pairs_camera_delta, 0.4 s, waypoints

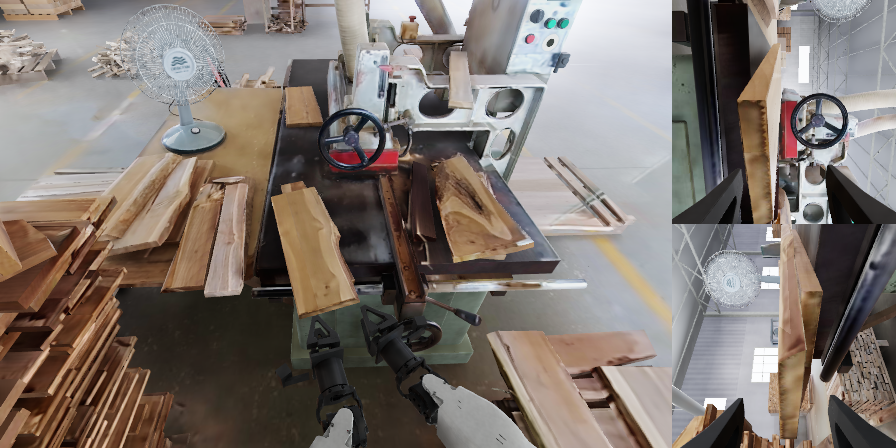R 70 217 782, -54 -57 62, 0 74 68, 52. L -41 229 740, -28 -65 71, 1 -74 -67, 51. Base. Head -16 42. Camera 725, 0 -74 -67

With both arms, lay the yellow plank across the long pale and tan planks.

R: position x=+1 y=-8 z=+9 rotation rx=+0.3 ry=+0.3 rz=-0.1 grip=+1 | L: position x=-7 y=+4 z=+17 rotation rx=-0.4 ry=-0.3 rz=-1.1 grip=+1 | base forward=+0 left=+0 turn_left=+0.0 | head pan=+0.0 tilt=+0.1
